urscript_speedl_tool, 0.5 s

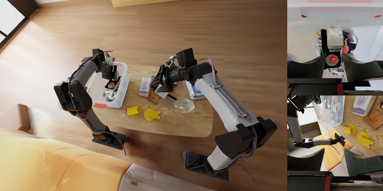R 12 472 267, -82 54 15, 53 84 -12, 68. L -316 620 450, 10 93 36, 98 -3 -20, 57. Camera 728, -10 90 42, 99 11 0

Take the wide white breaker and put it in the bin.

speedl(in_tool([0.000, 0.000, 0.000, 0.00, 0.00, 0.00]), a=5) # right
rq_move(53) # right
speedl(in_tool([0.053, 0.005, -0.145, 0.01, 0.02, 0.00]), a=5) # left
rq_move(0) # left
